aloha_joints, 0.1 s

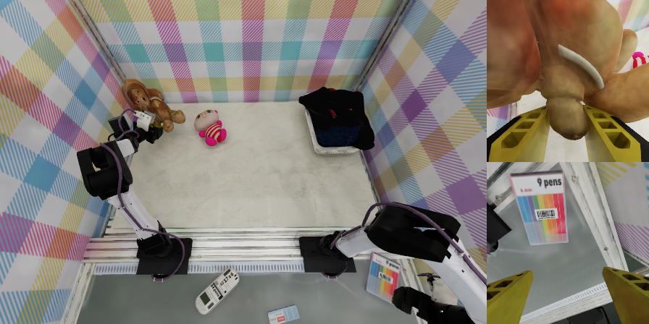R joints -136 90 68 -69 -2 -108, -189 -491 115, 3 -2 -100, -49 -87 0, 92. L joints 23 115 69 13 41 32, 516 404 116, 83 -36 -42, -45 -88 -14, 38. Camera -108 0 849, 50 1 -87, -1 -100 -1
[0.408, 2.002, 1.199, 0.233, 0.717, 0.555, 0.41, -2.378, 1.567, 1.182, -1.204, -0.041, -1.878, 0.98]

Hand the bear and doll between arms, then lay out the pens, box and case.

[0.435, 2.080, 1.244, 0.281, 0.666, 0.519, 0.00, -2.455, 1.697, 1.163, -1.120, 0.018, -1.970, 0.99]
